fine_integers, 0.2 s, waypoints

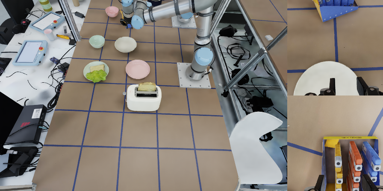R 517 -306 121, 24 9 -97, -36 93 0, 58. L 544 35 181, 0 -39 -92, -100 0 0, 36. Camera 456 1138 999, -4 -49 -87, -100 -1 5
51674,-30614,12146,-5241,28325,680,5824,54421,3543,18126,20048,-20014,3985,3639

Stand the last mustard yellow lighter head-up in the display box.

53630,-28942,14629,-5239,28327,699,5998,54439,3524,18165,20048,-20010,3984,3670
